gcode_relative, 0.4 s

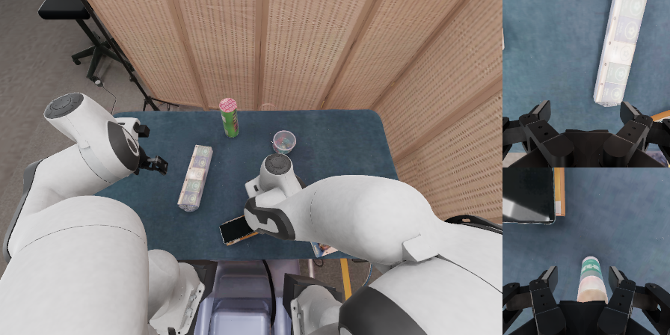R 361 -32 50, -2 0 -100, 86 50 -2, 60. L 339 370 241, 0 -1 -100, 14 -99 1, 85. Camera 149 0 854, 38 6 -92, 15 -99 -1

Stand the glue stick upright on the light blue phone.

T1 G91 G1 X0.4 Y0.0 Z-0.3 A-0.2 B0.1 C-0.3 S2.4
T2 G91 G1 X0.0 Y0.0 Z0.0 A0.0 B0.0 C0.0 S85.0
